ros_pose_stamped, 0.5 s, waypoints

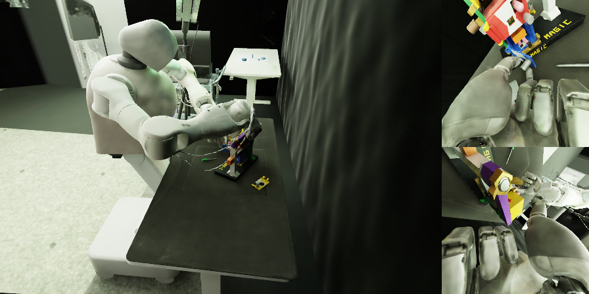R 489 -32 232, -35 46 -82, -94 -19 29, 94, tips -67 -41 197, -71 -153 196, -28 -79 96, -7 -84 89, 10 -90 78. L 405 118 58, 60 -75 -28, -40 2 -92, 23, tips -43 78 193, -41 108 193, -25 77 97, -6 79 93, 13 85 83. Camera 473 -1095 816, -6 84 -53, 100 7 0
right_pose: {position: {x: 0.4891, y: -0.0321, z: 0.2318}, orientation: {x: -0.711, y: 0.634, z: 0.298, w: 0.059}}
right_gripper: {position: 0.0943}
right_thumb: {thumb_x: -0.0672, thumb_y: -0.0407, thumb_z: 0.1971}
right_index: {index_x: -0.0706, index_y: -0.1530, index_z: 0.1956}
right_middle: {middle_x: -0.0276, middle_y: -0.0795, middle_z: 0.0962}
right_ring: {ring_x: -0.0071, ring_y: -0.0836, ring_z: 0.0890}
right_little: {little_x: 0.0100, little_y: -0.0901, little_z: 0.0785}
left_pose: {position: {x: 0.4045, y: 0.1182, z: 0.0577}, orientation: {x: -0.376, y: 0.705, z: -0.591, w: 0.110}}
left_gripper: {position: 0.0233}
left_thumb: {thumb_x: -0.0426, thumb_y: 0.0776, thumb_z: 0.1934}
left_index: {index_x: -0.0410, index_y: 0.1081, index_z: 0.1927}
left_middle: {middle_x: -0.0255, middle_y: 0.0770, middle_z: 0.0970}
left_ring: {ring_x: -0.0061, ring_y: 0.0786, ring_z: 0.0927}
left_little: {little_x: 0.0130, little_y: 0.0847, little_z: 0.0835}

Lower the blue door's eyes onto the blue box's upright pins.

right_pose: {position: {x: 0.4892, y: -0.0321, z: 0.2319}, orientation: {x: -0.712, y: 0.633, z: 0.298, w: 0.058}}
right_gripper: {position: 0.0950}
right_thumb: {thumb_x: -0.0670, thumb_y: -0.0419, thumb_z: 0.1974}
right_index: {index_x: -0.0704, index_y: -0.1527, index_z: 0.1957}
right_ring: {ring_x: -0.0071, ring_y: -0.0837, ring_z: 0.0889}
left_pose: {position: {x: 0.3888, y: 0.1371, z: 0.0802}, orientation: {x: -0.376, y: 0.705, z: -0.591, w: 0.110}}
left_gripper: {position: 0.0282}
left_thumb: {thumb_x: -0.0431, thumb_y: 0.0766, thumb_z: 0.1938}
left_ring: {ring_x: -0.0061, ring_y: 0.0786, ring_z: 0.0928}
left_little: {little_x: 0.0129, little_y: 0.0849, little_z: 0.0833}
